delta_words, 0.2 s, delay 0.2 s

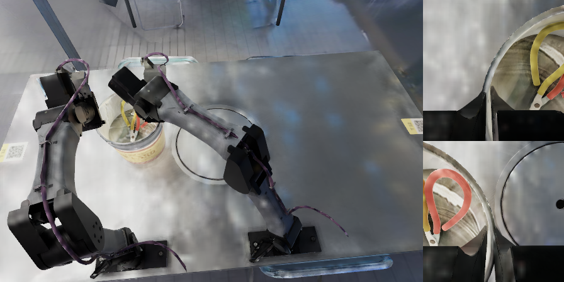R -171 621 479, -5 72 69, 100 4 3, 6. L -362 623 459, -13 70 70, 97 -6 24, 3. Camera 835, -2 85 52, 100 2 0

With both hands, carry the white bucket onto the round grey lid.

R right 17 up 1 away 3 tipnear 1 close 6 L right 16 down 1 away 2 tipnear 1 close 3
